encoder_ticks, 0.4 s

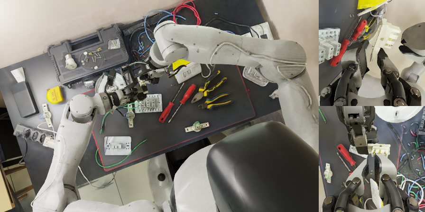R joints 8 -83 -7 -67 11 -32 66, 412 106 167, -19 43 -88, 98 5 -19, 9. L joints 36 -31 -20 -89 -58 4 -55, 385 128 127, 2 -92 -38, 28 -36 89, 13. Camera 250 111 1110, 6 -2 -100, -34 -94 0
2143,1103,1970,1282,2174,1688,2796,9,2456,1697,1819,1035,1383,2091,1420,13

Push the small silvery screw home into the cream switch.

2170,1259,1984,1118,2130,1801,2734,9,2456,1697,1819,1035,1383,2091,1420,0
